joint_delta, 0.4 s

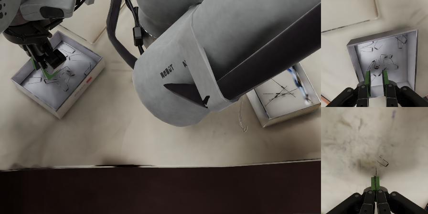R joints 37 10 7 -153 -3 162 129, 299 -8 26, 0 0 -100, -99 -14 0, 1. L joints -11 0 -3 -162 1 157 31, 335 217 36, -8 2 -100, -70 -71 4, 25. Camera -14 2 689, 38 1 -93, -1 -100 -2

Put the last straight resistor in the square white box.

R458370477420555435363499 L500500500500500500500501
